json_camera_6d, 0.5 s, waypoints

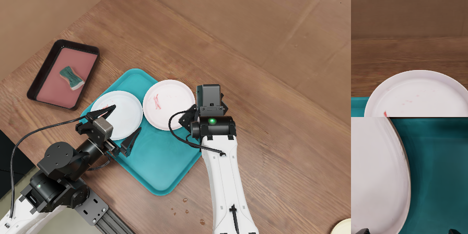R 51 18 709, -18 -2 98, 70 70 14, 42. L -136 7 617, 64 -67 36, 76 62 -20, 94. Camera 761, 0 -36 -93
{"right": {"position": [0.051, 0.018, 0.709], "rotation": [0.689, -0.715, 0.113, 0.701, 0.698, 0.143], "gripper": 0.042}, "left": {"position": [-0.136, 0.007, 0.617], "rotation": [0.093, -0.404, -0.910, 0.760, 0.620, -0.198], "gripper": 0.094}}

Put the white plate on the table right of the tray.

{"right": {"position": [0.040, 0.015, 0.774], "rotation": [0.691, -0.713, 0.121, 0.698, 0.701, 0.146], "gripper": 0.042}, "left": {"position": [-0.136, 0.007, 0.617], "rotation": [0.092, -0.403, -0.911, 0.760, 0.620, -0.197], "gripper": 0.094}}
